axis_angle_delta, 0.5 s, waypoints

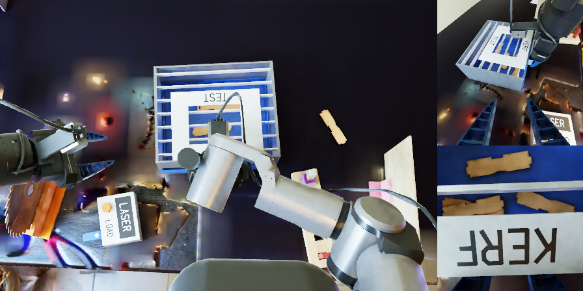R 347 5 29, 17 1 -99, 6 -100 1, 37. L 364 226 187, 28 -75 -60, -94 -34 0, 45. Camera 134 2 1142, 25 1 -97, 2 -100 0

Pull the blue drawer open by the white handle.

right position: -0.2 0.1 -0.4; rotation: 0.44 0.11 0.89 0.4; gripper: 0.0
left position: 0.0 0.0 0.0; gripper: 4.6
